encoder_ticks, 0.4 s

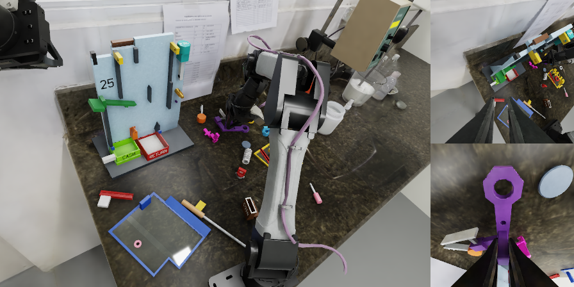R joints -24 135 110 -65 -13 81, 430 -381 48, 9 21 -97, -97 26 -4, 11. L joints -19 98 113 -68 15 -9, 384 57 341, 46 -43 -78, -32 -90 30, 17. Camera -34 6 597, 54 -41 -74, -41 -89 20
1773,3582,3295,1312,1901,2964,11,1837,3162,3331,1271,2220,1944,17

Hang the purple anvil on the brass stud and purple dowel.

1747,3374,3083,1481,1952,2741,0,1837,3162,3331,1271,2220,1944,16
